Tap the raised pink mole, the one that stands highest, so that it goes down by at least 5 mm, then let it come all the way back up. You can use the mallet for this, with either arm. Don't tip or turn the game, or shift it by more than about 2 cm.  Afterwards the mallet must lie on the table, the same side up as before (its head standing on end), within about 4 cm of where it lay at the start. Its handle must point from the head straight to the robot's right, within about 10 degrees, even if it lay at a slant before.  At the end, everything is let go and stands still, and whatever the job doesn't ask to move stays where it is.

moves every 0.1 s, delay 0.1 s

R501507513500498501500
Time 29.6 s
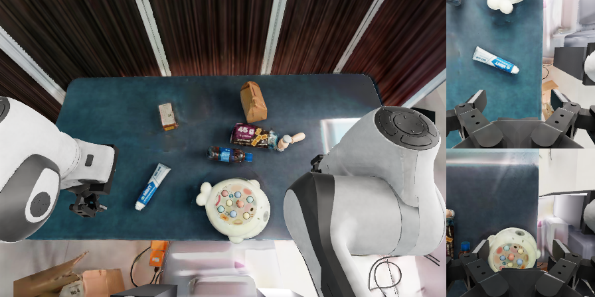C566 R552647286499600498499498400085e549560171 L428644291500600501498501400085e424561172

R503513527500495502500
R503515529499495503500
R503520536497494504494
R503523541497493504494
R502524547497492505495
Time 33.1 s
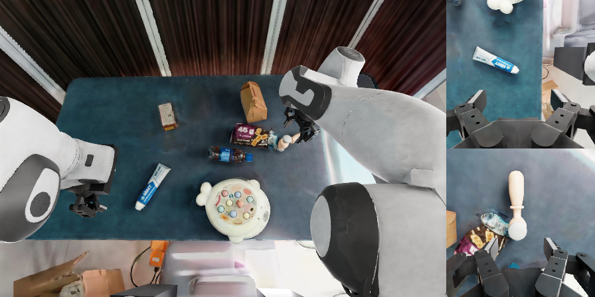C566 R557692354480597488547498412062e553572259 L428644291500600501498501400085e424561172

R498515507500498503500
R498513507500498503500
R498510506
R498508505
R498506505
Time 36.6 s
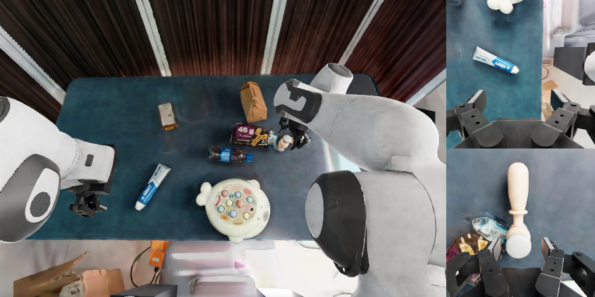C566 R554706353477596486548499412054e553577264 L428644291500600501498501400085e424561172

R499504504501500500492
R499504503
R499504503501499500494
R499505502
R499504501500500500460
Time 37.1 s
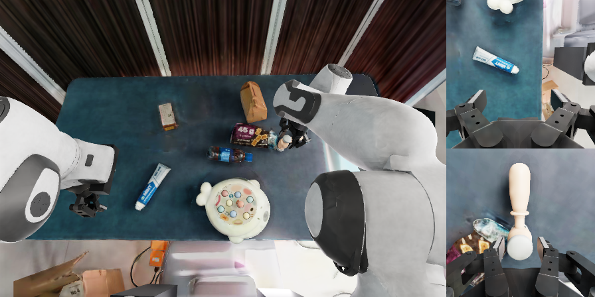C566 R554706353477597488548500412044e553577264 L428644291500600501498501400085e424561172

R499503501500500500460
R499501501500500500460
R500500501500500500468
R500500501500500500468
R500500501500500500469
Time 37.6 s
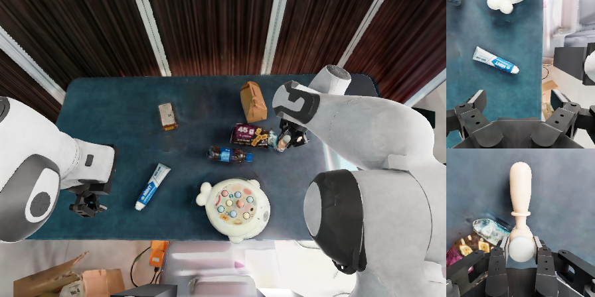C566 R554707353477597487548500412032e553577264 L428644291500600501498501400085e424561172

R500482500502500496490
R499463500504500492490
R496441495506500487490
R494423487508501483490
R487432471506504485490
R481448457504508489490
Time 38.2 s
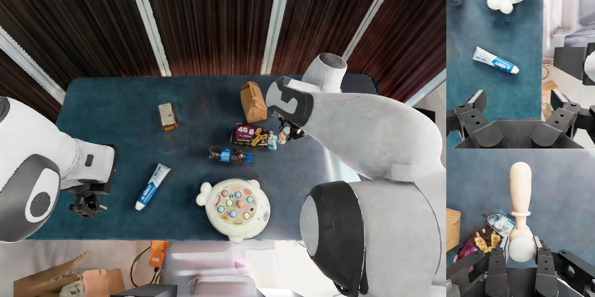C566 R551691356489599495549501413032e549571257 L428644291500600501498501400085e424561172

R479467447502510492490
R480484443501511494490
R481493443501511495490
R480496444501511495490
R487496455501509496490
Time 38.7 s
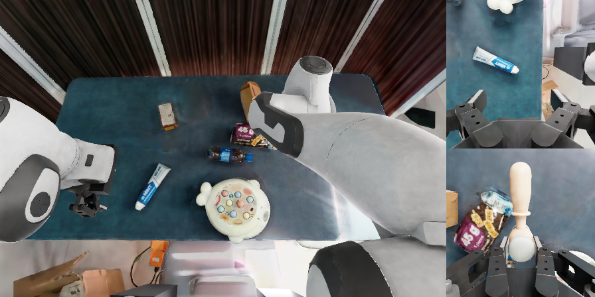C566 R540685341494600497539500408032e546561242 L428644291500600501498501400085e424561172

R485495456501509497490
R483494455501509497490
R480494452501510497490
R484494459501508497490
R483494458501508497490
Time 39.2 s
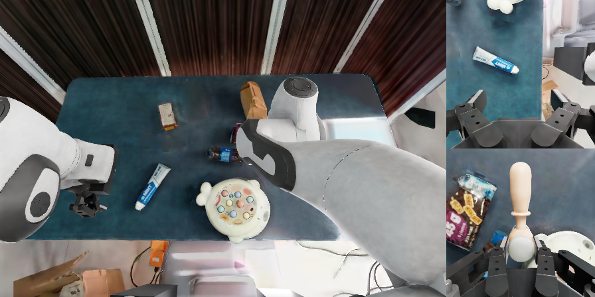C566 R532686328495600497529499404032e546557233 L428644291500600501498501400085e424561172

R482494457501509497490
R480495453501510496490
R484495460502508497490
R484495459502508497490
R483495458502508497490
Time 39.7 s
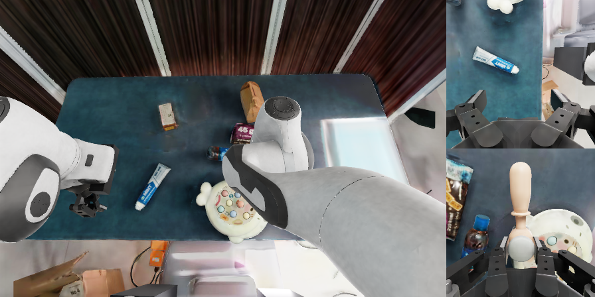C566 R523686316496600498520498402032e546554224 L428644291500600501498501400085e424561172

R482495456502509497490
R485495461502508497490
R488495464502507497490
R491495468502506497490
R494495472502506497490
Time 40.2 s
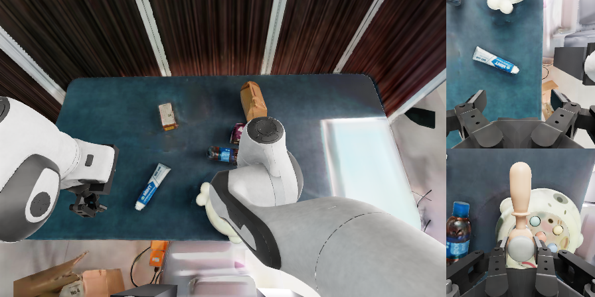C566 R515686305497600498511498401031e546553217 L428644291500600501498501400085e424561172

R495496475502505497490
R497496478502504497490
R498496481502504497490
R500496483502504497490
R500497485502503497490
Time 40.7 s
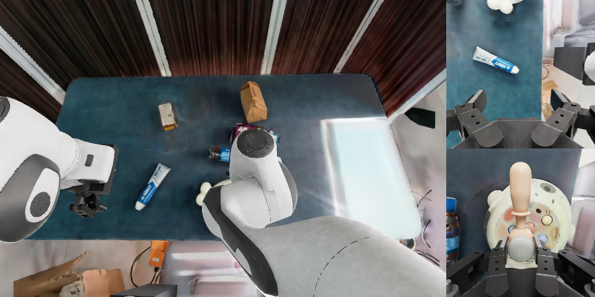C566 R511686299498600498506498400031e546552213 L428644291500600501498501400085e424561172

R501497485502503498490
R500497485502503498490
R502497487502502498490
R503496489502502498490
R504496491502502498490
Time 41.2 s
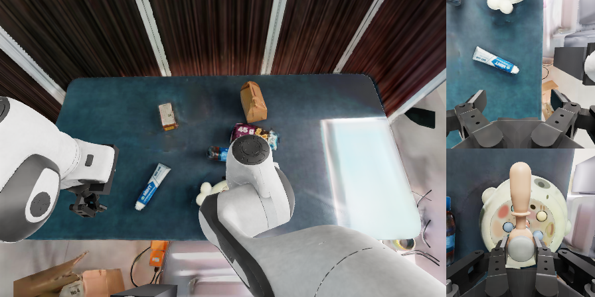C566 R510686297498600498505498400031e546552211 L428644291500600501498501400085e424561172

R505496493502501498490
R505497493
R505497493
R504497494
R503497495
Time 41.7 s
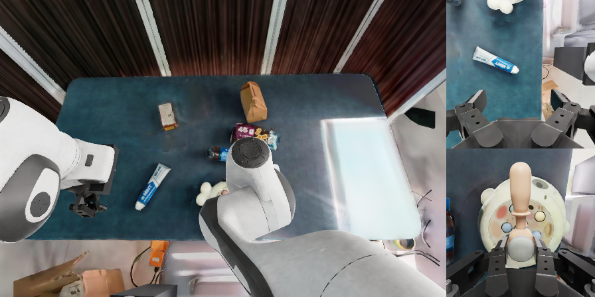C566 R510685295499600499504499400031e547552209 L428644291500600501498501400085e424561172

R502498498
hold
hold
hold
R500502501
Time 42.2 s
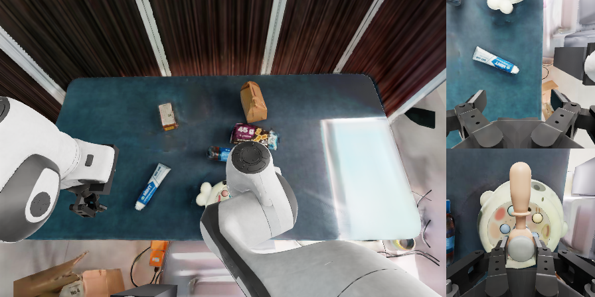C566 R511685294500600500504500400031e548552207 L428644291500600501498501400085e424561172

R499502501
R499502501
R499502501
R499502501
R499502501
R499501501
R499501502
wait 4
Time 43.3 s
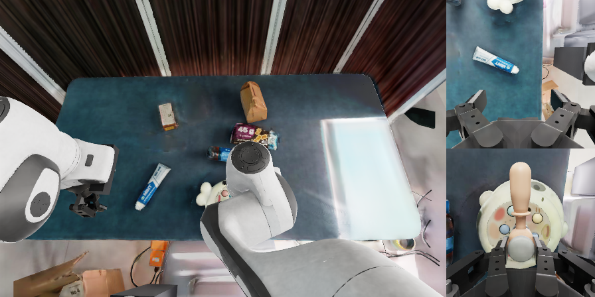C566 R511685295500600500504500400031e547552208 L428644291500600501498501400085e424561172

hold
hold
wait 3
R501507499
R501512499
R500516499499501500490
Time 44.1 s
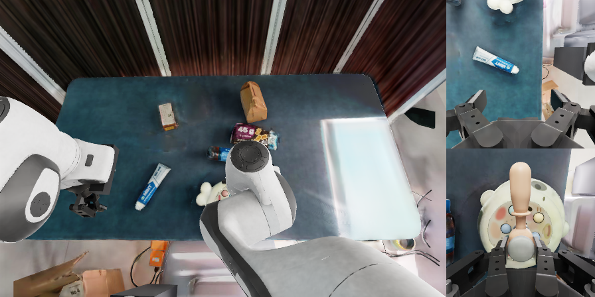C566 R510686295500600500504500400031e547552209 L428644291500600501498501400085e424561172

R500514499
R500514499
R500512500
R500511500
R500511500
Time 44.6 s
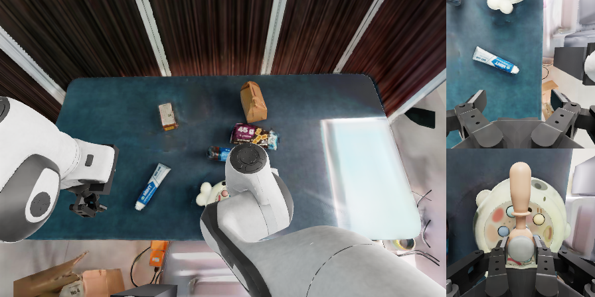C566 R510691295500600499504499400031e545553213 L428644291500600501498501400085e424561172

R500511500
R500510500
R501508499
R501505499
R501503499
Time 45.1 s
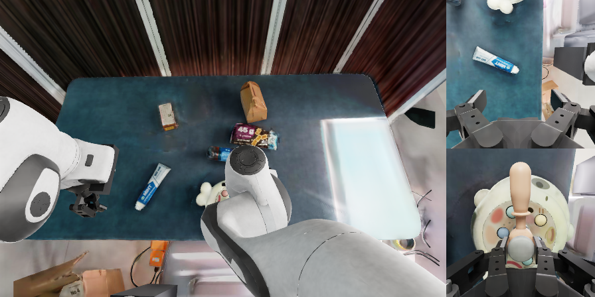C566 R510693295500600499503499400031e545553216 L428644291500600501498501400085e424561172

R501502499
hold
hold
R501501499
R501501498
R501501498
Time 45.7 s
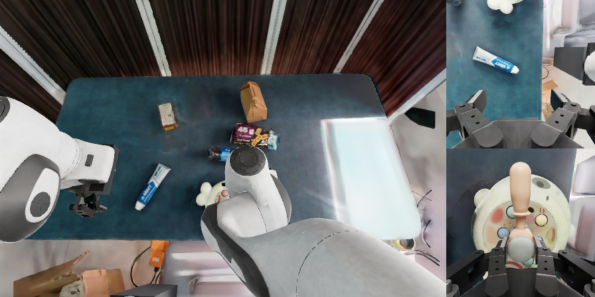C566 R510694295499600499503499400031e544553216 L428644291500600501498501400085e424561172

R501500498
hold
hold
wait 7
R502482502
R504465503
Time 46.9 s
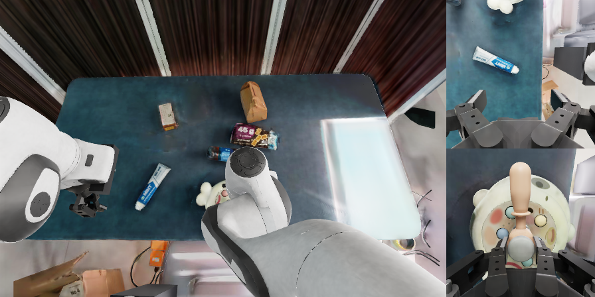C566 R510694295499600499503499400031e545553215 L428644291500600501498501400085e424561172

R513465514
R521470525
R528480534
R532490538498499501490
R532497540497499501490
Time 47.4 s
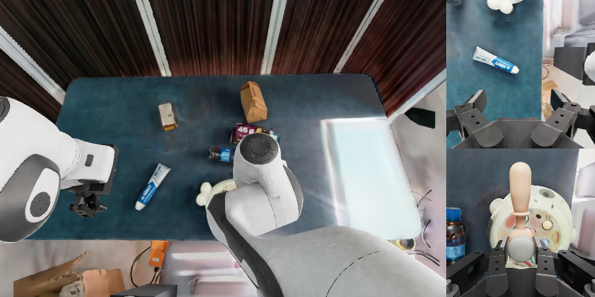C566 R516684301499600502501502400031e547552211 L428644291500600501498501400085e424561172

R530501542497498501490
R519504532497498501490
R519505533497498501490
R520505535496498501490
R525504540497497501490
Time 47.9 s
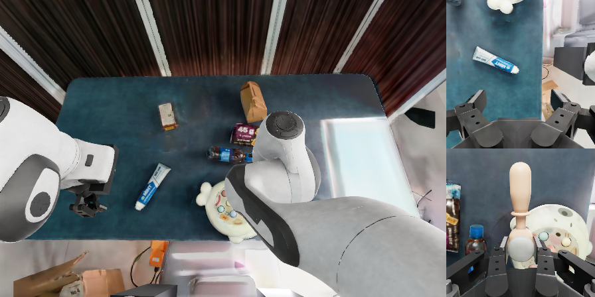C566 R527683314498600503500503400031e548553217 L428644291500600501498501400085e424561172

R519503532497498501490
R520504534496498501490
R521504535496498502490
R524504541497498502490
R518504533497498502490
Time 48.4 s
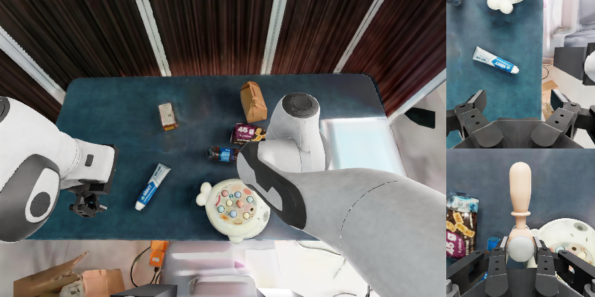C566 R537682325499600502501502400031e548555225 L428644291500600501498501400085e424561172

R519505534497499503490
R519505536496499503490
R522504541497498503490
R517504534497498503490
R518505535497498503490
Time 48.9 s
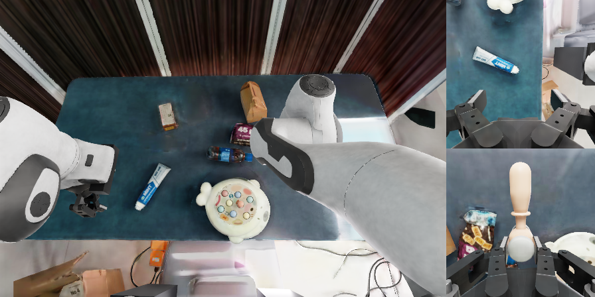C566 R546682336498600502501502400031e548557234 L428644291500600501498501400085e424561172

R519506537497499503490
R523505542497499503490
R525512544497499506490
R526520545497498508490
R523525542497498509490
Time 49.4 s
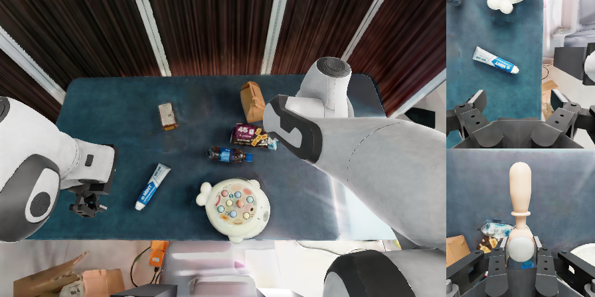C566 R555683347496600502501502400031e550561243 L428644291500600501498501400085e424561172

R514537532497498511490
R504543523497498513490
R497544516498497514490
R494539513498497513490
R494532512500498510490
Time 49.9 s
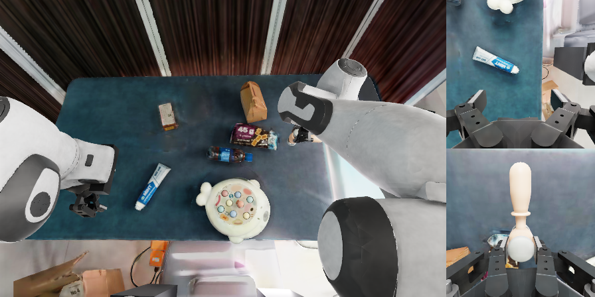C566 R560695352483599499501499400031e553568254 L428644291500600501498501400085e424561172

R494526513500498509490
R493521512501498507490
R493518512501498507490
R494514512501499506490
R495514512502499504490
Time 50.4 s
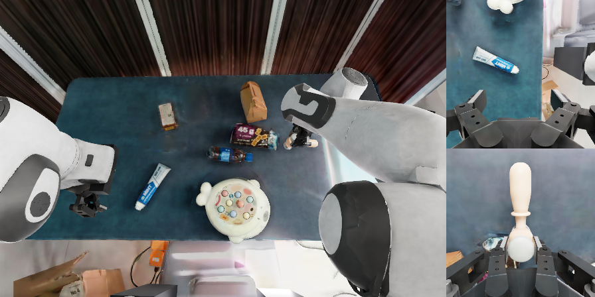C566 R560702353477597497501498400031e555572259 L428644291500600501498501400085e424561172

R495514511502499503490
R494515511502499503490
R494515510501499503490
R495512510501499503490
R496510510501499503490
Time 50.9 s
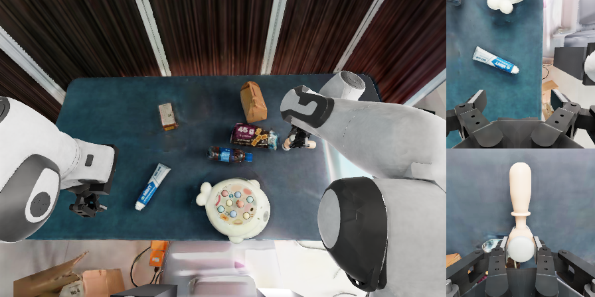C566 R559705353477597497501498400031e556573260 L428644291500600501498501400085e424561172

R496507511502499503490
R496506510502499503490
R496506510502498503490
R496506510502498503490
R497506509
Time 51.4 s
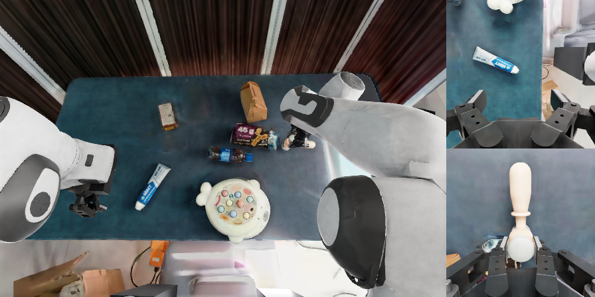C566 R559705354475597498502499400031e556574261 L428644291500600501498501400085e424561172

R499505506
R500504504
R500501501
hold
hold
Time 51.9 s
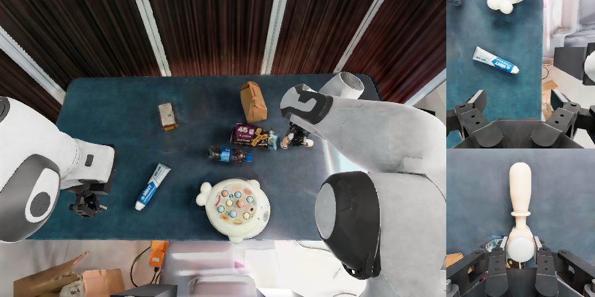C566 R558707356474597499503500400031e556576263 L428644291500600501498501400085e424561172

hold
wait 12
R500499499500501500525
R500499499500501500525
R504483499500501500531
R507468499500501500524
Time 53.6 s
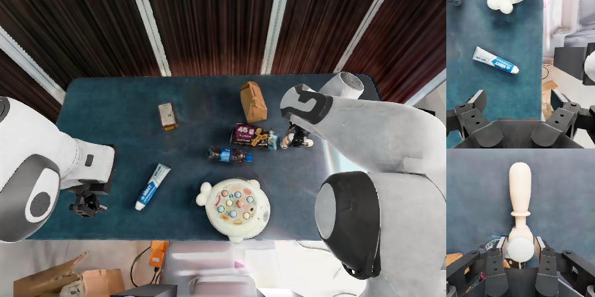C566 R558706356474597499503500400047e556574261 L428644291500600501498501400085e424561172

R506448499500500495524
R503435497499500490516
R499428494498500485514
R494426492498500483507
R492427491498500482513
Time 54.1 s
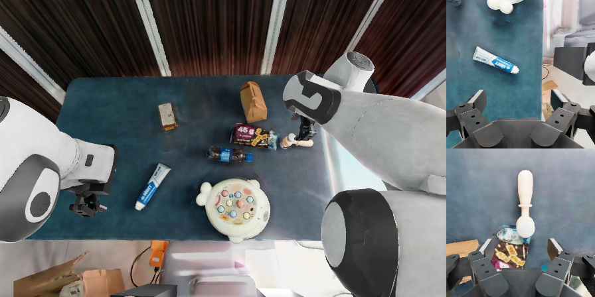C566 R559685358484599501504502400077e554568253 L428644291500600501498501400085e424561172

R494430491498500481507
R499452492498501486505
R503474494498502491500
R507493496498502495500
R510503496497502496500
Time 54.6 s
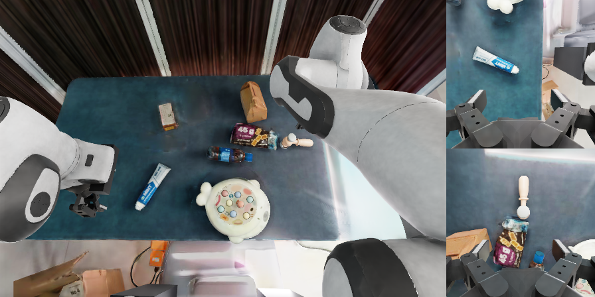C566 R555666356496600502505503400085e550561243 L428644291500600501498501400085e424561172

R510506497497501496500
R508504498497501496500
R504503500498501497500
R501502502
R500500503
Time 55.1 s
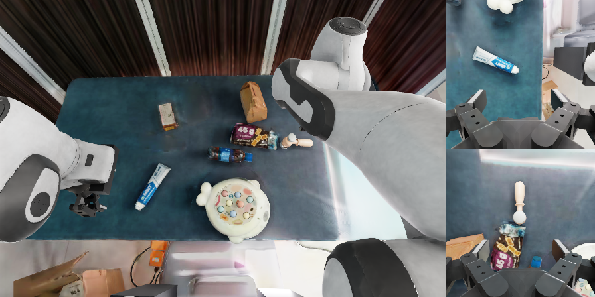C566 R557667355499600500503500400085e550561243 L428644291500600501498501400085e424561172

R500499503
R501499504
R501499503
R501499502
hold
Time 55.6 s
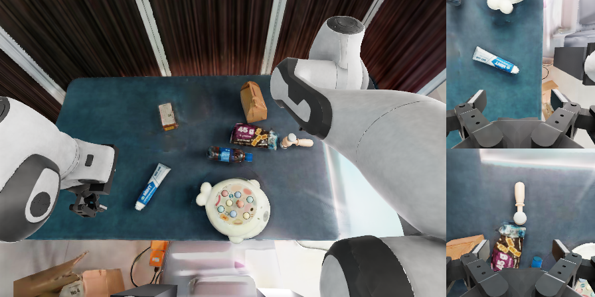C566 R557667355500600500503500400085e550561244 L428644291500600501498501400085e424561172

hold
hold
hold
hold
hold
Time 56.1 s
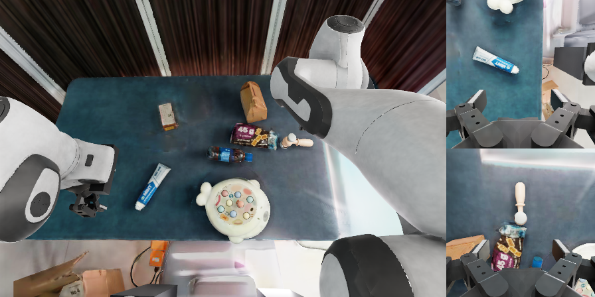C566 R557667356500600500503500400085e550562244 L428644291500600501498501400085e424561172

hold
hold
hold
hold
hold
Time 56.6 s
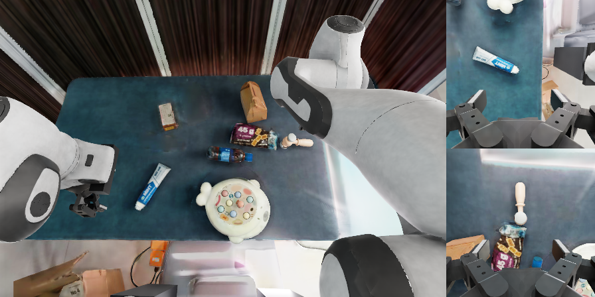C566 R557667356500600500503500400085e550562244 L428644291500600501498501400085e424561172

hold
hold
hold
hold
hold
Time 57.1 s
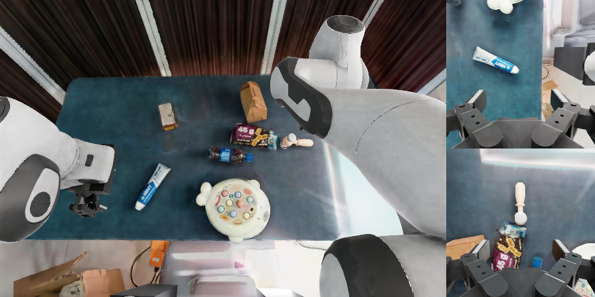C566 R557667356500600500503500400085e550562244 L428644291500600501498501400085e424561172

done
